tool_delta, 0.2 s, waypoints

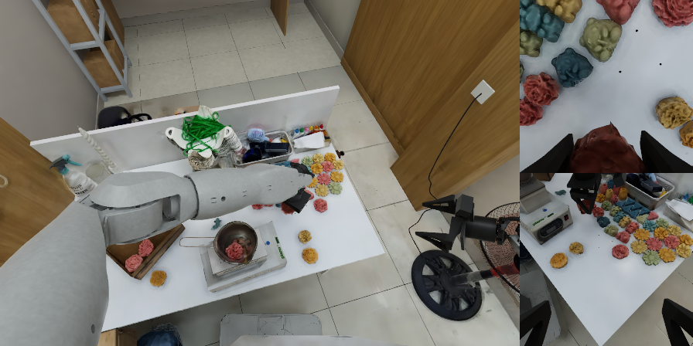R 445 661 235, -73 56 39, 47 -1 88, 89. L 111 840 354, 3 100 4, 79 -1 -61, 53. Base. Head 0 60. Camera 956, 0 87 50, 100 0 0

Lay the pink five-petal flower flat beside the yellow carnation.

R500500500 L514514538500498500494 E500500
